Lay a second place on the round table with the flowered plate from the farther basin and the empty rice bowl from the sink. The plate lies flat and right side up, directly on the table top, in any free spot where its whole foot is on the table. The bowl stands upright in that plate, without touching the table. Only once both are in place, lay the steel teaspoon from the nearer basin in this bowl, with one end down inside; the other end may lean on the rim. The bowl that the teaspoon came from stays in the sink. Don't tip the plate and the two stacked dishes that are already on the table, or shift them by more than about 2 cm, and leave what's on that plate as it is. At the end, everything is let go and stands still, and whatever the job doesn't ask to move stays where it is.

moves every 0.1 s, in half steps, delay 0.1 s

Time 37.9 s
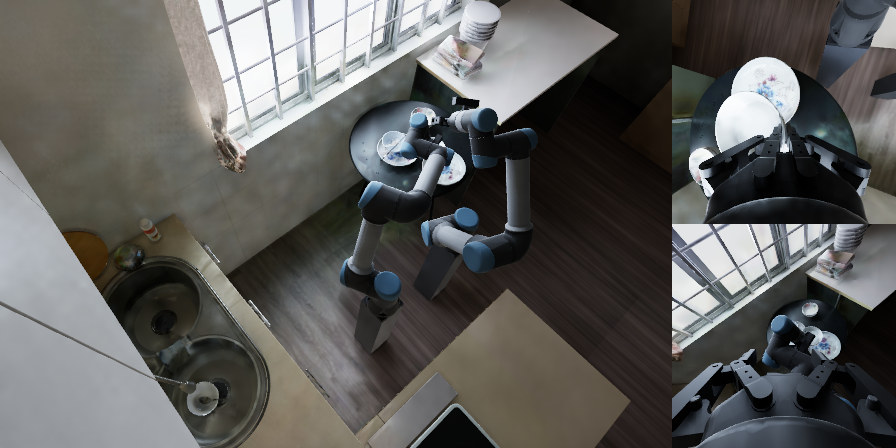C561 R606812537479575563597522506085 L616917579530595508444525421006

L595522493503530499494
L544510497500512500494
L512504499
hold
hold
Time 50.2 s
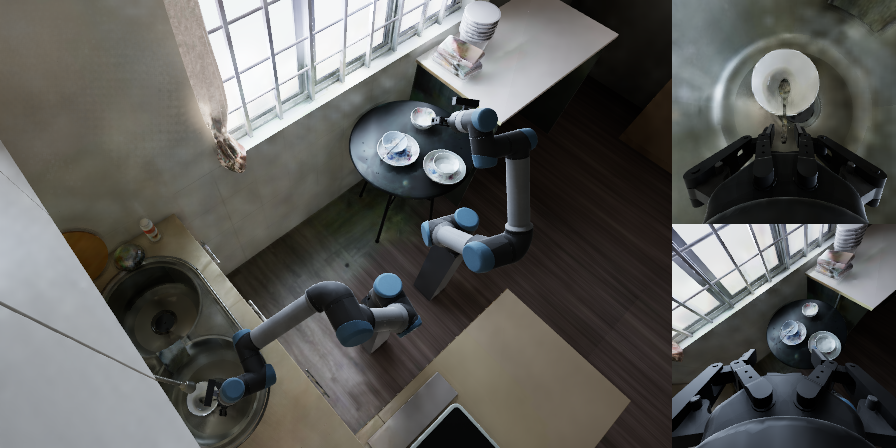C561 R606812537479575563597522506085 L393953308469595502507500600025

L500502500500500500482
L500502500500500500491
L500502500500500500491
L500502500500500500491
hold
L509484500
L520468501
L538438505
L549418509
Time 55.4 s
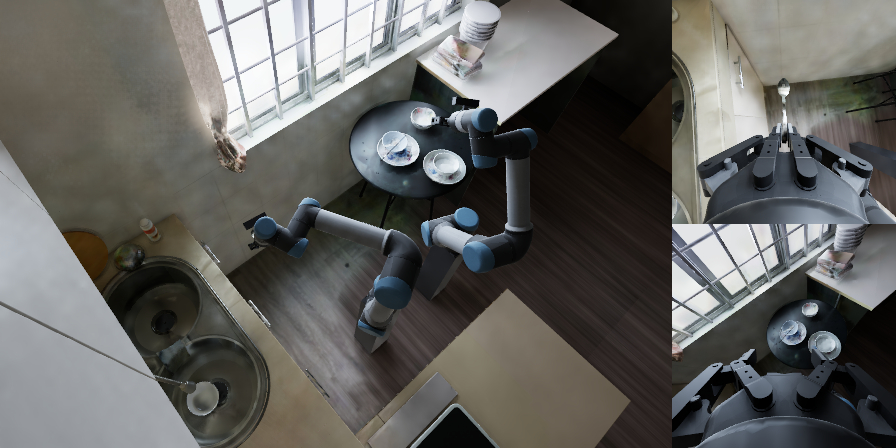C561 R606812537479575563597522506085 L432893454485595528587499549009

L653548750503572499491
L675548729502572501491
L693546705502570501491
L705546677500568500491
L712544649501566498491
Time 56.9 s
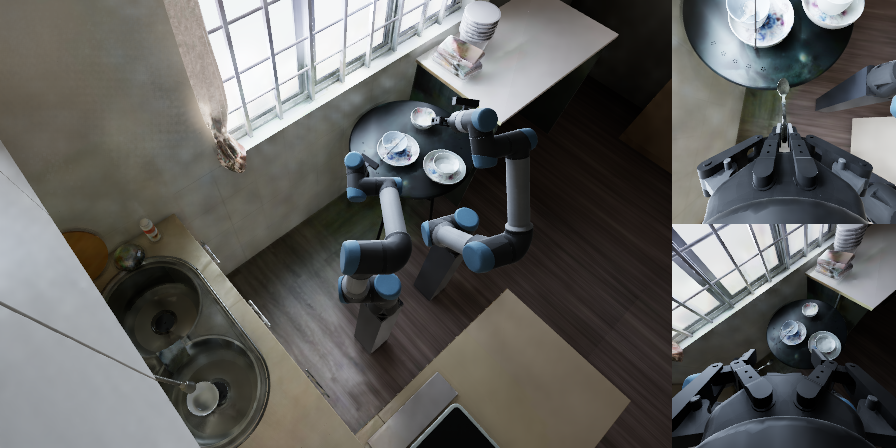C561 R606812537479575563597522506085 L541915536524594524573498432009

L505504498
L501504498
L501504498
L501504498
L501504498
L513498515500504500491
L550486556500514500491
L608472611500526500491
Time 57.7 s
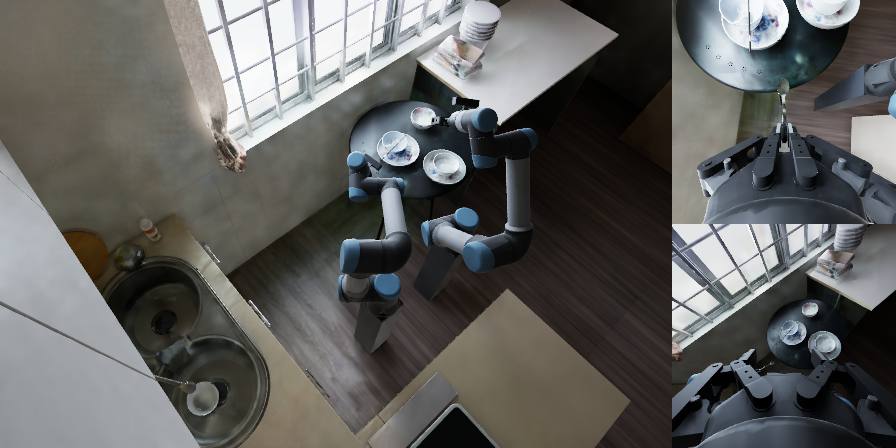C561 R606812537479575563597522506085 L544916538525594523571498430009

L672466654500538500491
L727470672500544500491
L766480665501550503491
L682492601501532503491
L686500579501532503491
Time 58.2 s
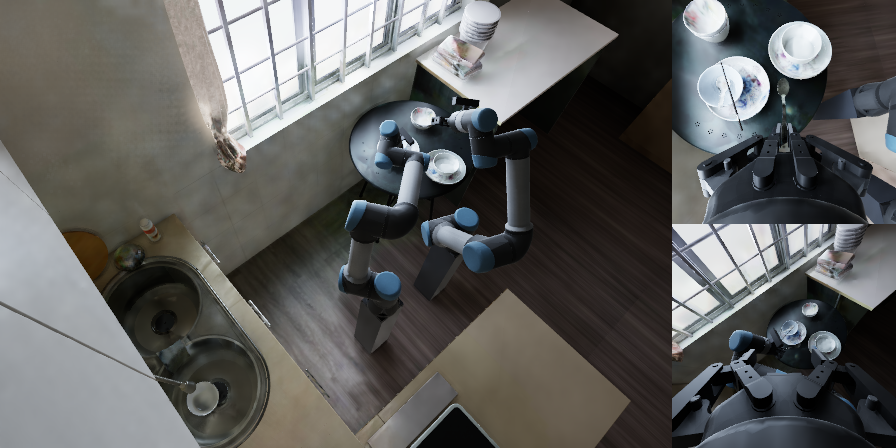C561 R606812537479575563597522506085 L587910570530594515547499412009

L692508563500530500491
L734510569500536500491
L656512537500522500491
L573506514500510500491
L518504504
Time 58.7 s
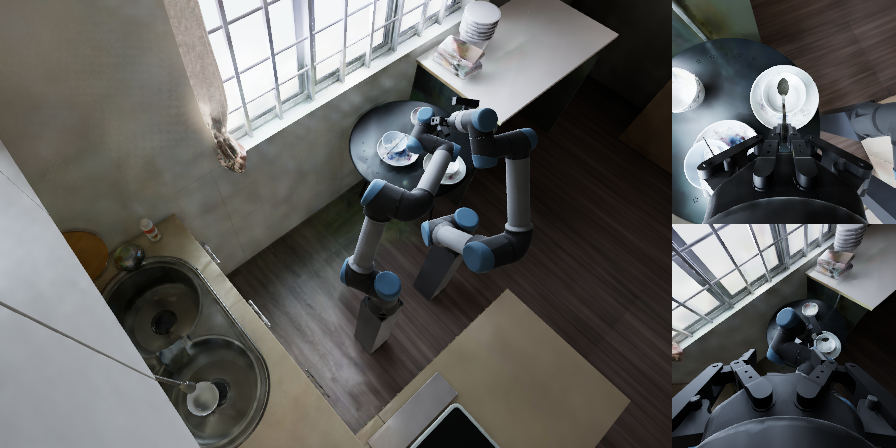C561 R606812537479575563597522506085 L625911582532594509528500404009

hold
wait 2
L503532504
L505598507
L506658505
L503650499
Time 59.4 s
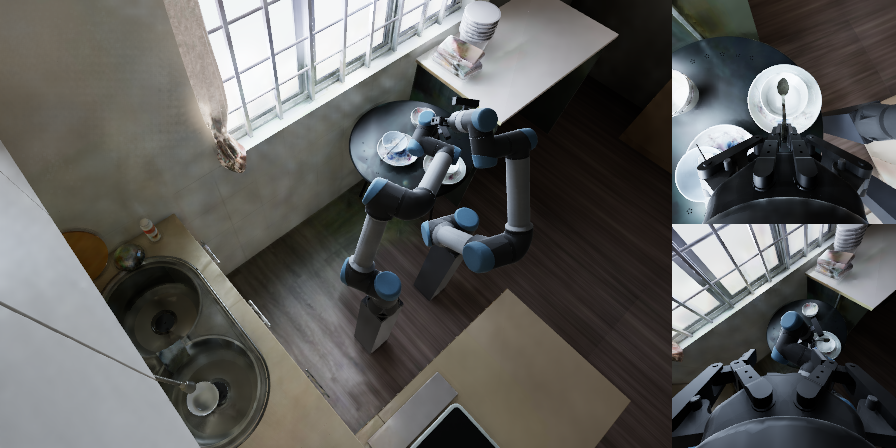C561 R606812537479575563597522506085 L627920583532594509527500404009

L502584496
L501526498
L500506500
L500504500
hold
L500508500
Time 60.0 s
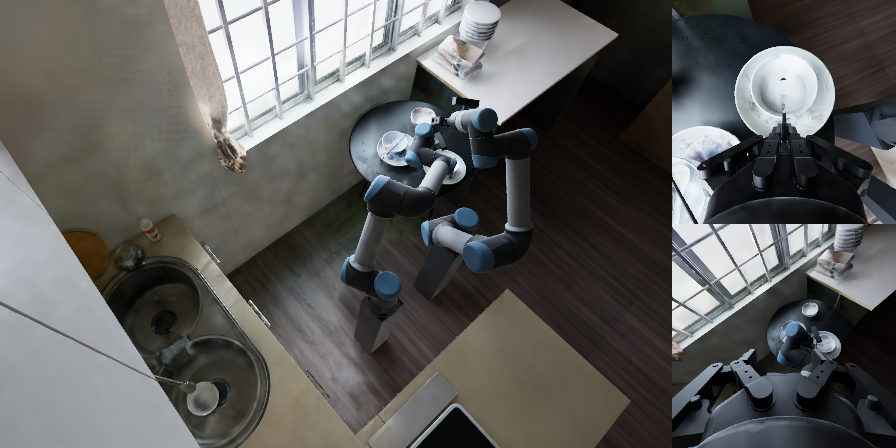C561 R606812537479575563597522506085 L627935583532594509527500404009

L500512500
L500512500
L500510500
L500504500499500502517
L500502500499500502517
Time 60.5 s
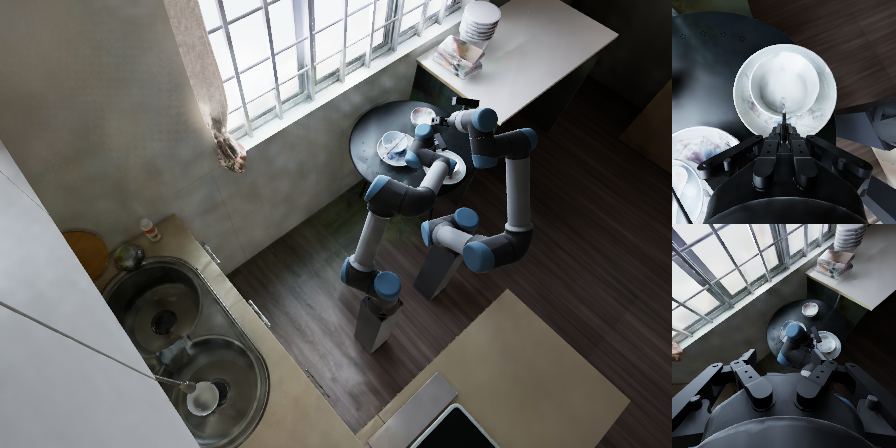C561 R606812537479575563597522506085 L627937583532594509527500404009

L500500500499500502517
L500500500500500500508
L495482497
L487462496
L477434475500500500540
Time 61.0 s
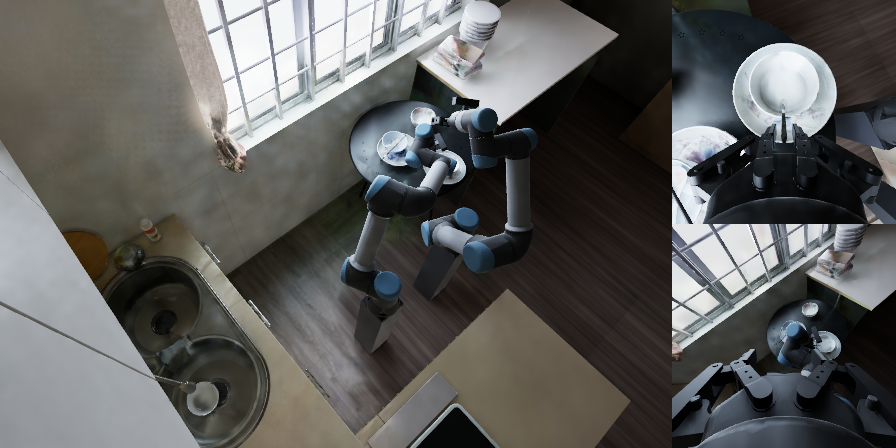C561 R606812537479575563597522506085 L627937583532595508527500404026

L470416456500500500540
L466406430502500501540
L464408415502500501540
L463410404503500499534
L464410402501500498522
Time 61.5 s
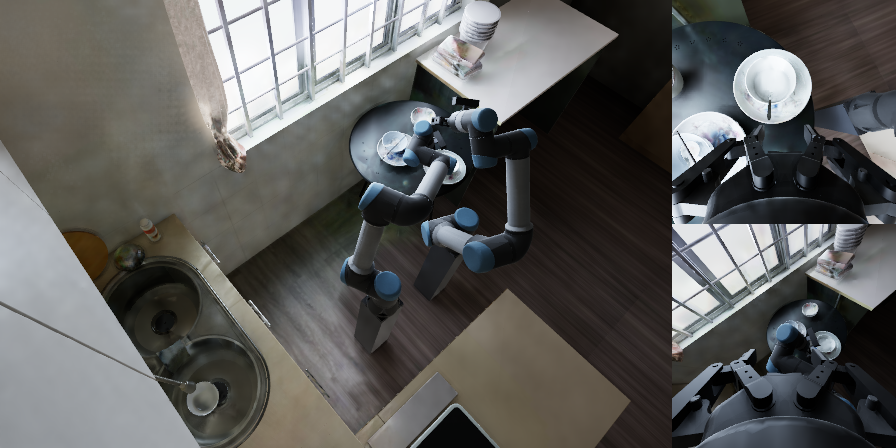C561 R606812537479575563597522506085 L620919570531595509527500404068

L467420413500500500511
L471430423
L485458454
L493480479
L499496497
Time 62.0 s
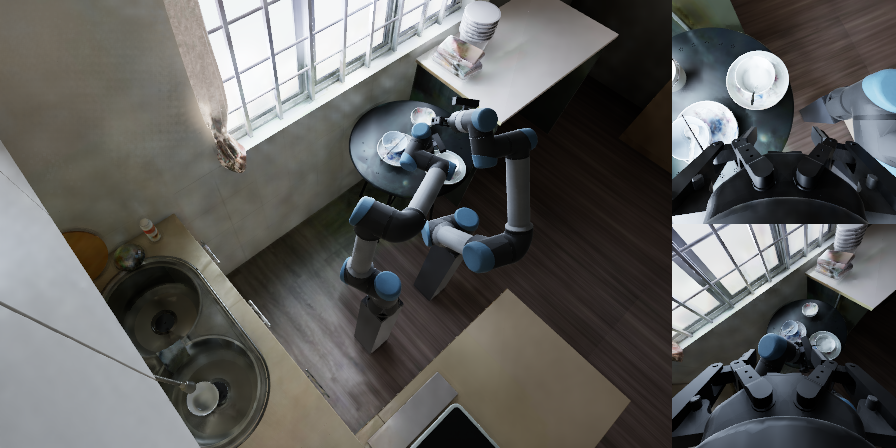C561 R606812537479575563597522506085 L614905554531595509527500404085

L499498497
L499498497
hold
hold
hold
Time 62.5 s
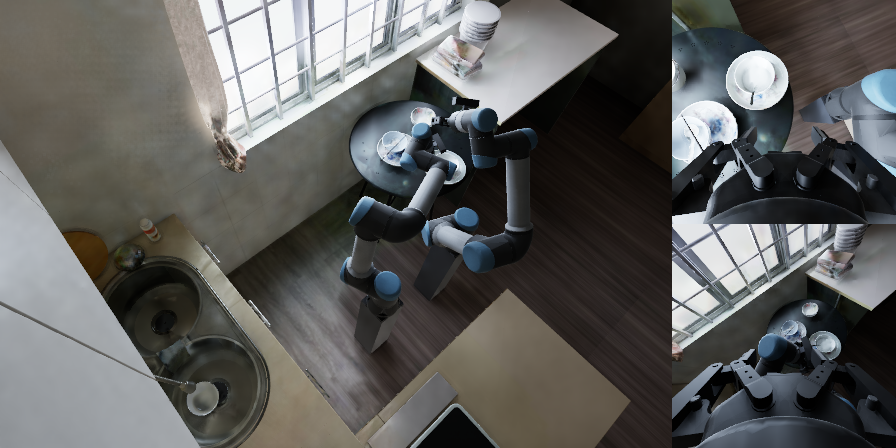C561 R606812537479575563597522506085 L614905554531595509527500404085

hold
hold
hold
hold
hold
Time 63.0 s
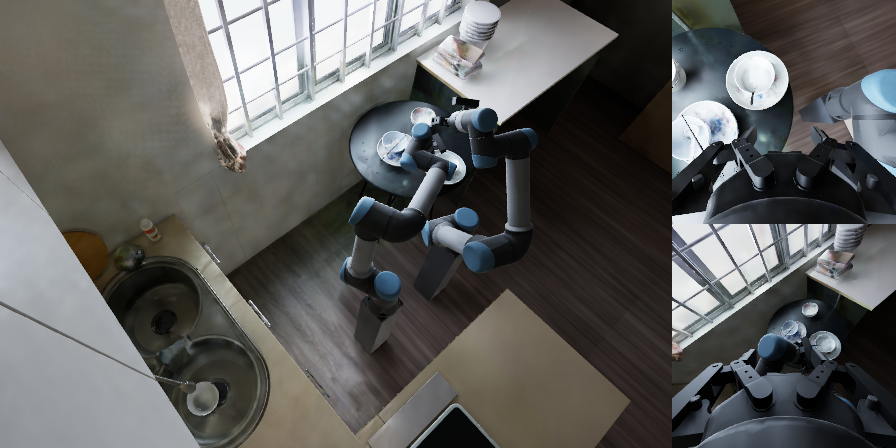C561 R606812537479575563597522506085 L614904554531595509527500404085

hold
hold
hold
hold
hold
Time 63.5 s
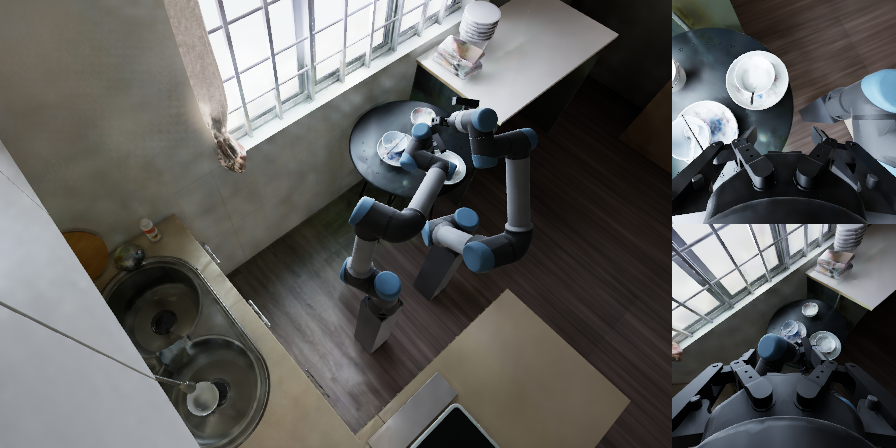C561 R606812537479575563597522506085 L614904554531595509527500404085

done
